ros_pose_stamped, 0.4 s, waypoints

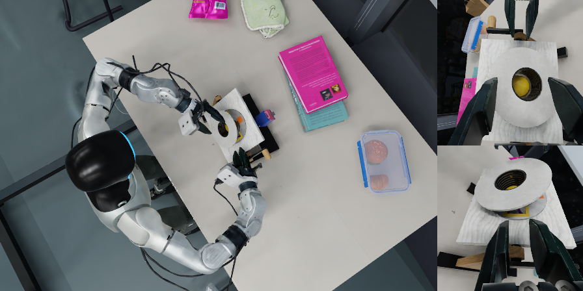R 332 -88 167, 31 90 -30, 73 -3 68, 18. L 312 8 199, 43 -73 -53, -74 4 -67, 53. Camera 157 -260 1229, 12 20 -97, 85 -53 0
right_pose: {position: {x: 0.3316, y: -0.0885, z: 0.1666}, orientation: {x: -0.425, y: -0.685, z: -0.578, w: 0.131}}
right_gripper: {position: 0.0183}
left_pose: {position: {x: 0.3122, y: 0.0081, z: 0.1993}, orientation: {x: 0.493, y: -0.721, z: 0.486, w: 0.034}}
left_gripper: {position: 0.0527}

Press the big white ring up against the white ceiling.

right_pose: {position: {x: 0.3317, y: -0.0883, z: 0.1665}, orientation: {x: -0.425, y: -0.685, z: -0.578, w: 0.130}}
right_gripper: {position: 0.0170}
left_pose: {position: {x: 0.3156, y: 0.0082, z: 0.1945}, orientation: {x: 0.497, y: -0.719, z: 0.486, w: 0.017}}
left_gripper: {position: 0.0538}
